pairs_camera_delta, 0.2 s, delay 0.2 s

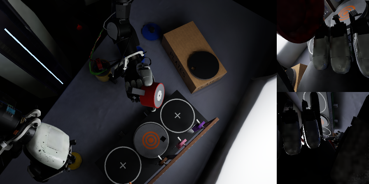R -245 173 560, -31 15 94, -91 -34 -25, 90, tips 39 129 71, 43 10 79, 22 74 7, 36 73 -8, 46 74 -26. L 31 10 645, 69 33 -64, 17 79 58, 70, tips 45 -115 68, 45 -19 73, 24 -71 8, 36 -69 -6, 50 -67 -21. Camera 833, 0 -28 -96

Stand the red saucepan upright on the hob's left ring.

R: position x=-47 y=+37 z=+26 rotation rx=-1.4 ry=+1.5 rz=+7.9 grip=+5 thumb thumb_x=+0 thumb_y=+0 thumb_z=+0 index index_x=+0 index_y=+1 index_z=+0 | L: position x=+6 y=+9 z=-3 rotation rx=-1.1 ry=-12.9 rz=+2.6 grip=-44 thumb thumb_x=+0 thumb_y=+0 thumb_z=+0
